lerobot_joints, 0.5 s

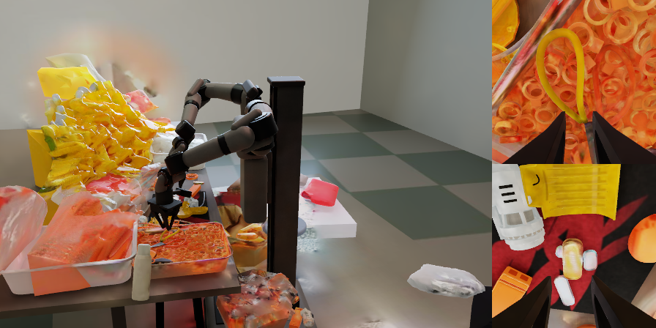R joints -87 44 -91 -129 23 57 -47, 345 -53 63, 0 1 -100, 97 24 0, 33. L joints -86 84 -89 -101 -13 -34 -62, 367 346 97, 0 0 -100, -72 69 0, 22. Torso joints 443. Base. Camera 277 1784 833, -11 -93 -34, -99 12 0
{"right_j1.pos": -86.7, "right_j2.pos": 43.7, "right_j3.pos": -90.6, "right_j4.pos": -129.0, "right_j5.pos": 23.2, "right_j6.pos": 57.4, "right_j7.pos": -46.8, "right_grip.pos": 37, "left_j1.pos": -85.7, "left_j2.pos": 83.7, "left_j3.pos": -88.7, "left_j4.pos": -101.0, "left_j5.pos": -13.4, "left_j6.pos": -34.3, "left_j7.pos": -62.5, "left_grip.pos": 25, "t1.pos": 443.3, "forward.pos": 0.0, "left.pos": 0.0, "turn_left.pos": 0.0}

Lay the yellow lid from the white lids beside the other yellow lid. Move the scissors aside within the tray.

{"right_j1.pos": -85.6, "right_j2.pos": 43.3, "right_j3.pos": -90.6, "right_j4.pos": -128.4, "right_j5.pos": 23.2, "right_j6.pos": 57.4, "right_j7.pos": -45.8, "right_grip.pos": 39, "left_j1.pos": -84.9, "left_j2.pos": 83.7, "left_j3.pos": -88.7, "left_j4.pos": -100.9, "left_j5.pos": -14.6, "left_j6.pos": -34.6, "left_j7.pos": -61.1, "left_grip.pos": 25, "t1.pos": 443.3, "forward.pos": 0.0, "left.pos": 0.0, "turn_left.pos": 0.0}
